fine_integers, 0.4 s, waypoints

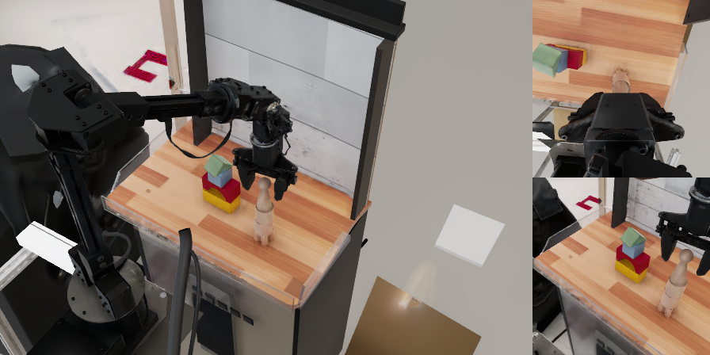R 257 -91 135, 0 0 -100, 13 -99 0, 45. Camera -285 -423 843, 58 35 -74, 52 -85 0
25743,-9056,13496,31335,2055,1,4505

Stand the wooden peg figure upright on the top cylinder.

25663,-8987,17182,31296,2052,194,4964
